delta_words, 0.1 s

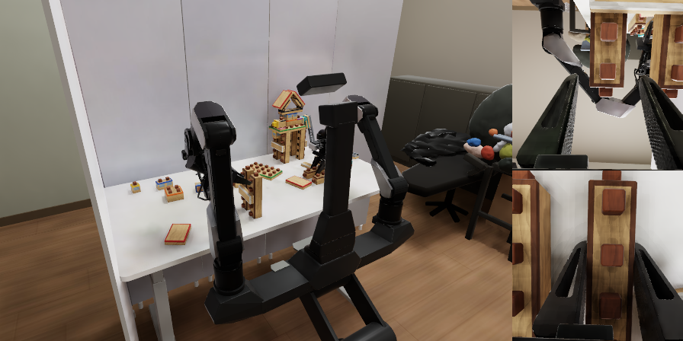R 264 589 1302, -53 80 -30, -49 0 87, 31. L -40 456 942, 77 51 38, -45 2 89, 51. Camera 613, 0 41 91, 100 0 0

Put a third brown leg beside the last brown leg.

R up 1 away 1 tipaway 0 close 31 L right 0 open 1
